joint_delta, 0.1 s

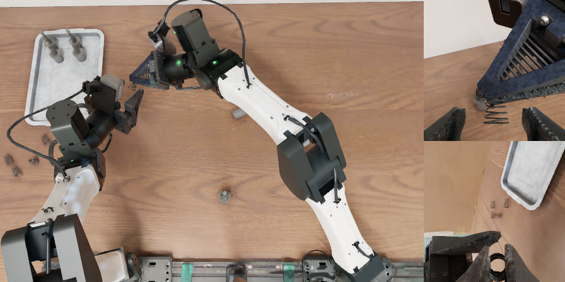R joints 38 140 122 -18 -49 47, 419 226 179, -3 92 -39, 26 -37 -89, 14. L joints 14 83 33 30 39 13, 394 243 171, 86 -43 -28, -45 -89 0, 42. Camera 28 39 888, 32 2 -95, 0 -100 -2

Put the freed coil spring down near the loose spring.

R500500500500500500486 L502501499499508500500
